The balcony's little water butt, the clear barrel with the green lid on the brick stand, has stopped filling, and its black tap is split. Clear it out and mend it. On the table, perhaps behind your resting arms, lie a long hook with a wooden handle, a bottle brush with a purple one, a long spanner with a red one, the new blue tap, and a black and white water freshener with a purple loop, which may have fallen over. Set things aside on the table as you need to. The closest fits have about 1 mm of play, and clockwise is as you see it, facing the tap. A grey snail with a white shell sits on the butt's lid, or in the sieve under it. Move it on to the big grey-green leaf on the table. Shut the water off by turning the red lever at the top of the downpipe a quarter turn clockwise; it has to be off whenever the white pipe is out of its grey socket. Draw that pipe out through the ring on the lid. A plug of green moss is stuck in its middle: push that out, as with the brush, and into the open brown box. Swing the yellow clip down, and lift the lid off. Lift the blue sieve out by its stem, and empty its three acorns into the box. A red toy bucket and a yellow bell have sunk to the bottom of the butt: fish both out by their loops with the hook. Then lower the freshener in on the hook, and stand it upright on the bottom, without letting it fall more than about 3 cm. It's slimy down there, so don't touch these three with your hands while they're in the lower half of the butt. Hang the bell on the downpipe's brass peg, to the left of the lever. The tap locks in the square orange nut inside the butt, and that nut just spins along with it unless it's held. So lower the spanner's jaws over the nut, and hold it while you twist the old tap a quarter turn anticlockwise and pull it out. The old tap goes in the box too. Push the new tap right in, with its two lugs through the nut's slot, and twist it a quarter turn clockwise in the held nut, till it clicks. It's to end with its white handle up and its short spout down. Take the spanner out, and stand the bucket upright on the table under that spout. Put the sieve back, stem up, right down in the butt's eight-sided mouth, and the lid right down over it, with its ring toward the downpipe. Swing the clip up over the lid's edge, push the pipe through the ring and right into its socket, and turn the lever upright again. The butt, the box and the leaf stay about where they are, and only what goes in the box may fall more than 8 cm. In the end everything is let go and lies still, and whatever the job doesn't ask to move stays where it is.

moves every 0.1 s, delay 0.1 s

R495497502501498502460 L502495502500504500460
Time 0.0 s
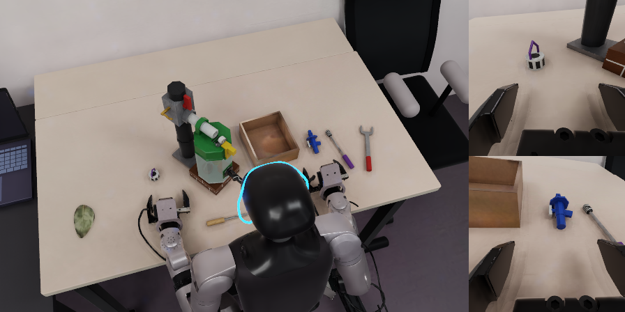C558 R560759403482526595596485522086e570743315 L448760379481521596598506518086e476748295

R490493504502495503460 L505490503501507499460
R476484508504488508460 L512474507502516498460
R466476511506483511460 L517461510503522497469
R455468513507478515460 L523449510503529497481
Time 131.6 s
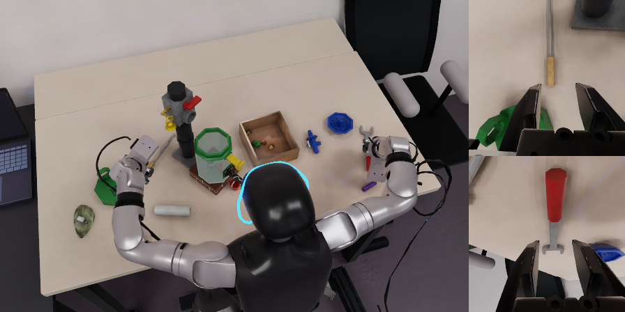C558 R601760416506587549401499513032e590705353 L435745393510582557583524450036e442707325

R504518505 L545458489504534502500
R502514504 L549460488504536507500
R501512502 L550461490504536511500
R501508500 L550466491505535515500
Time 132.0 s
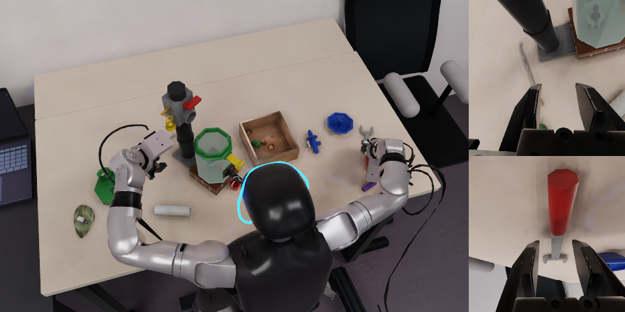C558 R602765418507587550401500514032e587709356 L451730390530579553557529423036e441701322

R499505500 L549470492506533518500
R498504499499499500467 L552475494508532520500
R497504499499499500467 L553477497509531521500
R497504499499499500482 L554485501511529522500
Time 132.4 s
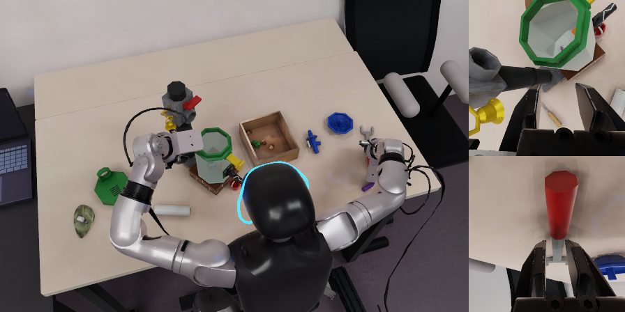C558 R603765419507586550401500514015e587709357 L470716388535581547514545412036e443696326

R497504498498499500489 L554490504512527522500
R497504498498499501489e499496502 L555500506513525523500
R496504499498499501489 L555505509514524523500
R497498498 L554515510515521523500
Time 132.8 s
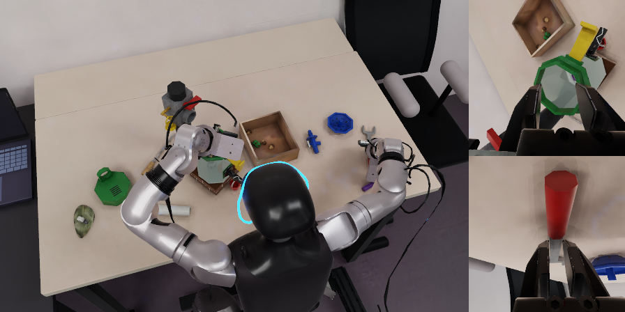C558 R602765419507587549401501513012e587709357 L491712389531582548470556423036e449693337

R499490497 L553519512516520522500
R492481498500498503490 L550525510516518522500
R484476501501497507490 L548528510516517521500
R463476503502492517490 L541528508516515518500
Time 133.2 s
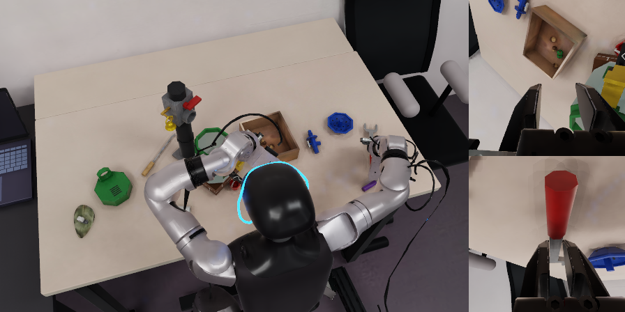C558 R602760418506587549401499513012e588705356 L512718392524580555436555447036e461691348

R446478502502487524490 L536526507515513515500
R432478502503483529490 L527520507514509511500
R427477500503481530490 L522516506512508509500
R424477498503480530490 L513510506509505505500
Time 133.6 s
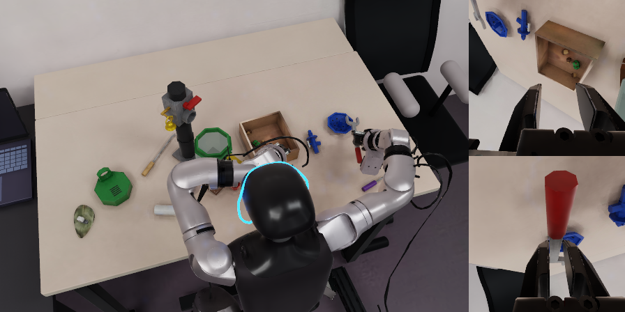C558 R586753419477583550404473499012e588702355 L526727392520575563419549468036e472692354

R424477496504480529490 L509506504507503503500
R423477494504480529490 L505502504505501502500
R422476493504480529490 L503501503503501501500
R425475491504480528490 L501500503
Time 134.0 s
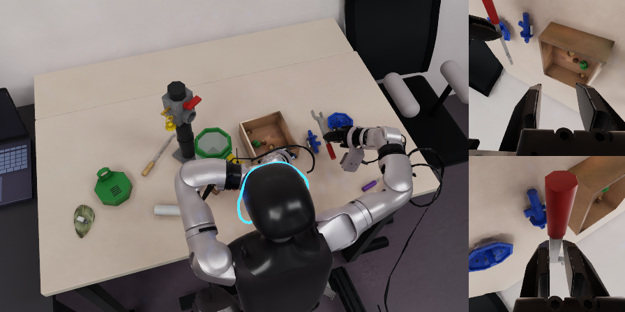C558 R561746417441568544420444477012e588703356 L529730393520572567416547474036e475693355

R426472490505481528490 L501500502
R433472490505483526490 L500500502
R439473490505485524490 L500499502
R450476491505488520490 L500500502
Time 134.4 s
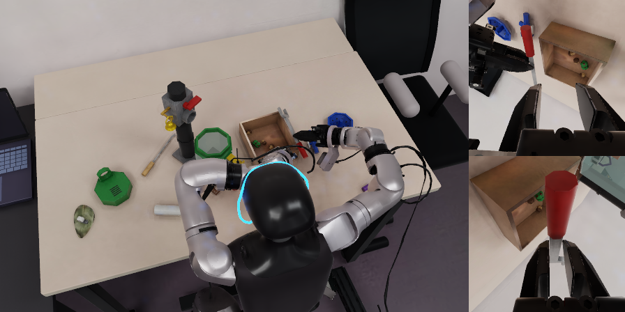C558 R538739414416544531446425461012e585708359 L529730393520572567416548474036e475693355

R458478491505490517490 L500500502
R470481494504493513490 L500500502
R478485495503495510490 L501500502
R486488497502496506490
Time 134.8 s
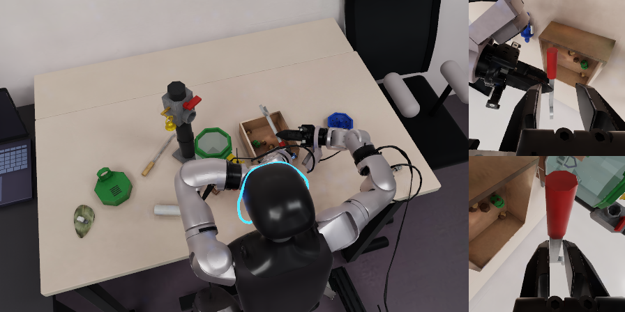C558 R526735412408530525462420454012e583712361 L529730393520572567416548474036e475693355

R490490497501497505490
R493493497500498504490
R494495497500498503490
R493495497500498503490
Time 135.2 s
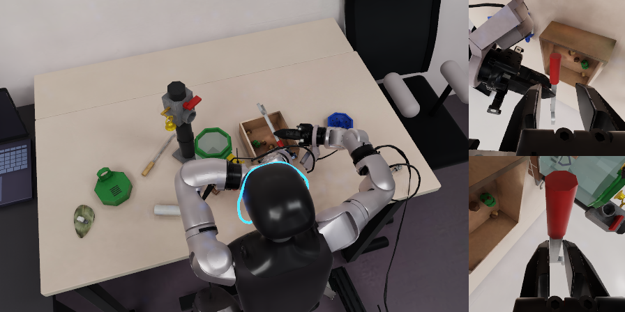C558 R525733412407527524464420452012e582712361 L529729393520571567416548475036e475693355

R493494497500498503490
R493494497500498503490
R493494497500498503490
R493494497500498503490
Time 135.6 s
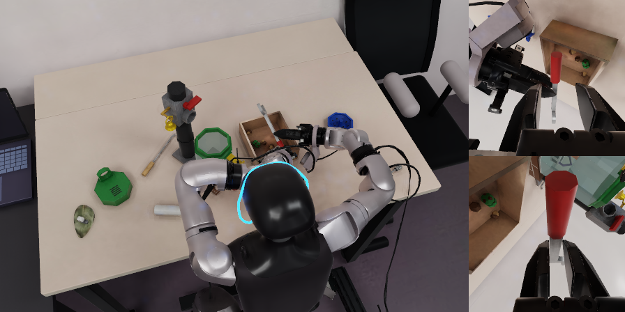C558 R525733412407528524464420452012e582712361 L529730394520571568416548475036e476693355

R493494497500498504490
R493494497500498504490
R493493497500498504490
R493494497500498503490
R493494497500498503490
R494494497500498503490
R493493497500498504490
R493493497500498504490
R494493497500498504490
R494494497500498503490
R494494497500498503490
R494494497500498503490
R494494497500498503490
R494494497500498503490
R494494498501498503490
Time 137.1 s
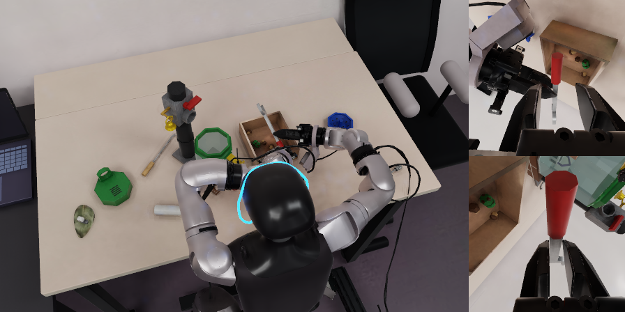C558 R525733412407527523465419453012e582712361 L529730394520571568416548475036e476693355

R496496499
R498497500
R499498500
hold
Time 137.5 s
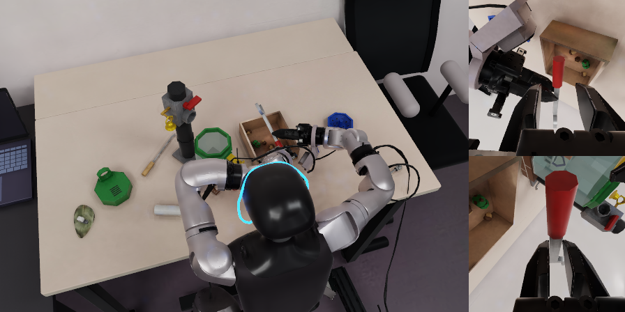C558 R524732411406525522467419452012e582712361 L529730394520571568416548475036e476693355

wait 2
L501505504
L502510509501499499500
L503514513
L503515515503499499500
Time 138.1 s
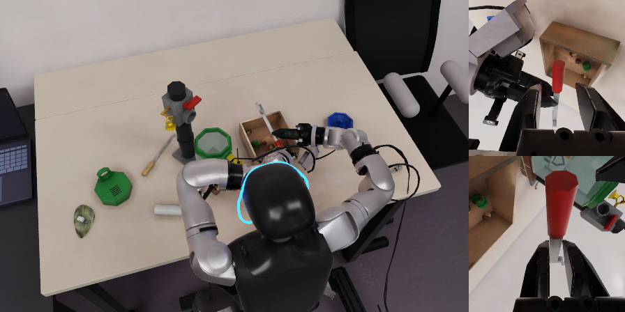C558 R524732411406525522467419452012e582712361 L530732395521571568416549475036e476695355

L502513515
L502511514
L502508512
L502508510
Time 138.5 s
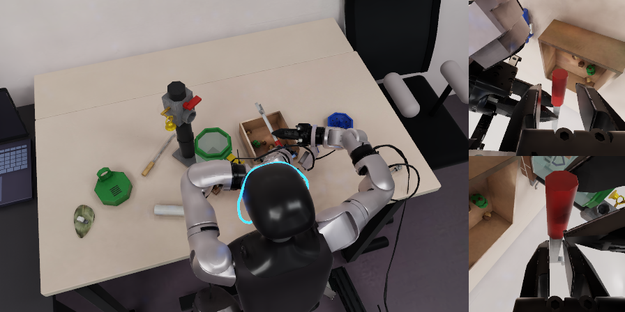C558 R523732411406525522467419451012e582712361 L531737400521569569417550476036e478698356

L500504506
L500502503
L500500500500500500464
L500499500500500500464
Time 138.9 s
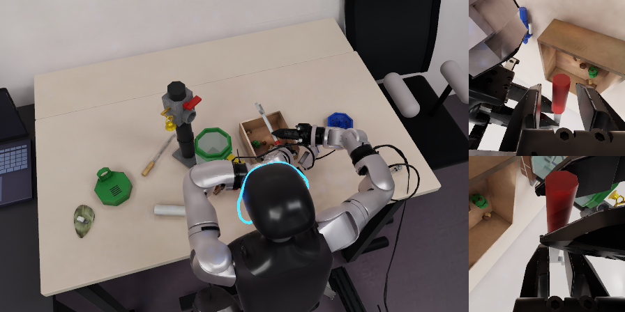C558 R523732411406525522467419451012e582712361 L531739402521569570417550476028e479699356

L500499500500500500479
L500499500500500500486
L500499500500500500486
L500499500500500500486
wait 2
R500500500500500500520
R500500500500500500520
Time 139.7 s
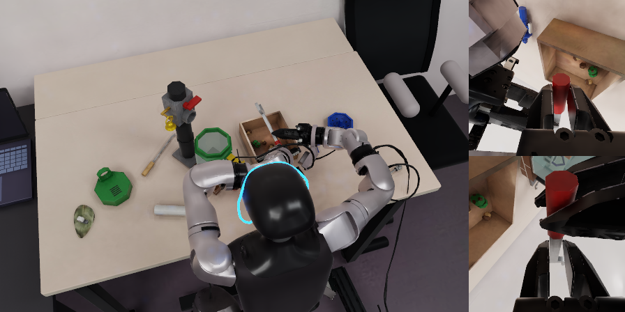C558 R523732411406525522467419451014e582712361 L531739402521569570417550476015e479699356

R500501500499500500515
hold
hold
hold
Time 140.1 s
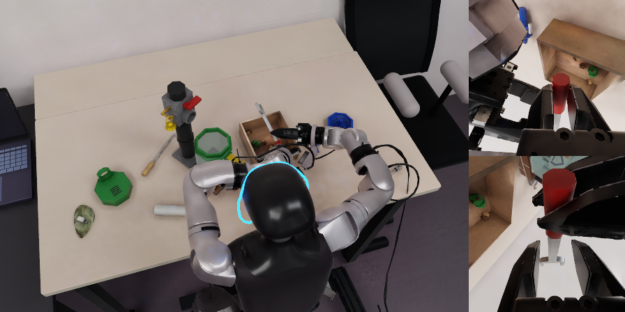C558 R523732411406524522468419451031e582712361 L531739402521569570417549476015e479699356

hold
R505499499
R511496497500499500500
R520493495
R528494494
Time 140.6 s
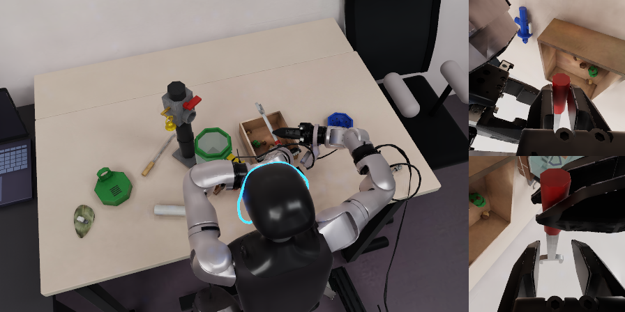C558 R525730411405524521469419451031e583711361 L531738402521569570417550476015e479699356

R524497495 L498495497497499498490
R517498496 L495490495493498497490
R509500498 L489475491487498489490
R506501500 L486463487482498483490
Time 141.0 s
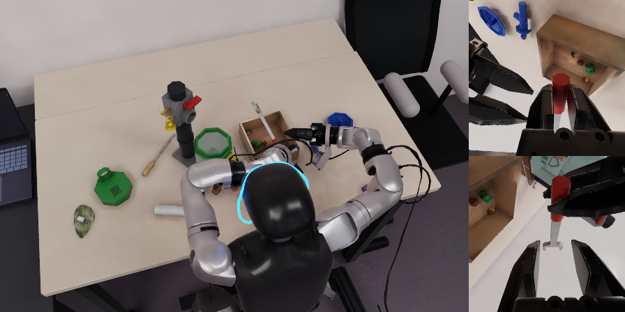C558 R532729409405523521469419451031e585709359 L529735402521571567419551471015e476698356

R501503498496502502500 L480452487480497473490
R498505495493502505500 L480447487481496466490
R489508486484503514500 L478444490483492460490
R482511481476504520500 L479444491484490457490
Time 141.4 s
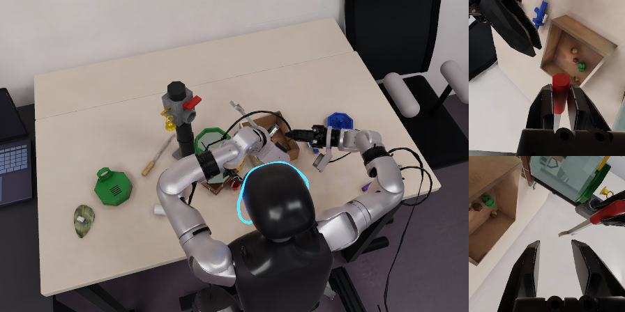C558 R532730408405521521472414457031e586710357 L519719399539574554442566452015e464695350

R478512476468505525500 L477445494485486456490
R477511475465507527500 L475447496486484457490
R478511475462508528500 L474447498487481457490
R479510476461508527500 L473448499487480458490e489508490
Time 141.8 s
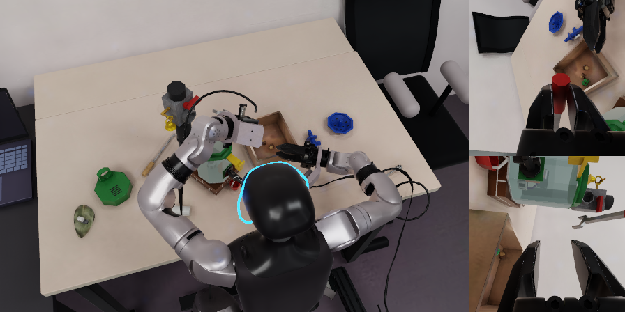C558 R525736399403502524497400495031e587719352 L509700398563556554492574433015e454697344

R480511477459507526500 L472452500487478458490e492507493
R480512476458507525500 L470455501487477459490
R481513476457506524500 L470467499483478462490
R481514476457505524500 L470477499479479464490
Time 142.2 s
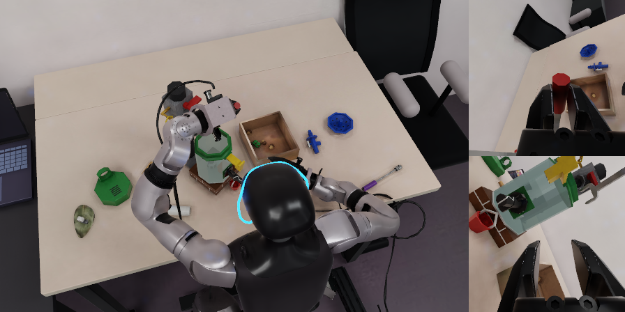C558 R518740391408486537530414541031e586727344 L498683399568531567546553429015e451698341

R480514477457505523500 L474491499476483469490
R480515477457504523500 L478501498476486473490
R480514480460503521500 L485509497481490481490
R481513482464503520500 L490514497486493487490
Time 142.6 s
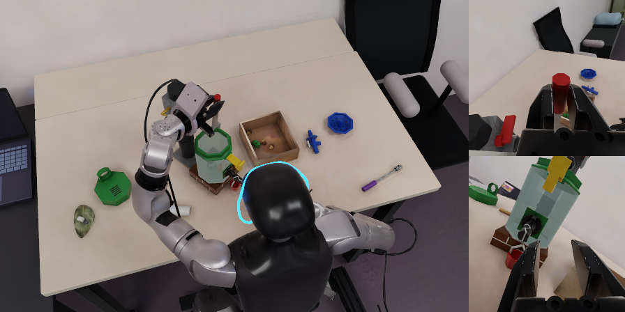C558 R511744385416483552554455571031e584734337 L489678399562524575574512434015e452699342

R482511486471502516500 L496525498492497494490
R484510488476502514500 L501532498496499498490
R488507490483501509500e491510488 L505534497e492527488
R491505491488500506500 L508532496e491525485
